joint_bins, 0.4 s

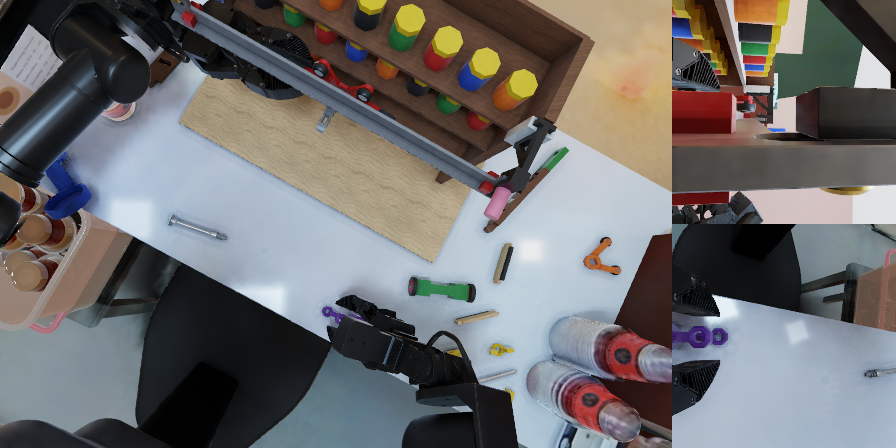R joints 7 -65 23 -136 2 34 60, 251 -163 55, -5 50 -87, 99 12 1, 39. L joints -35 26 -26 -68 48 -5 -78, 515 62 300, 1 -97 25, -100 -2 -1, 27. Camera 303 -47 840, 12 -4 -99, 47 -88 9

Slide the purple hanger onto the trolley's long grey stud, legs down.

128 128 128 128 128 128 128 95 133 130 129 122 129 128 130 0
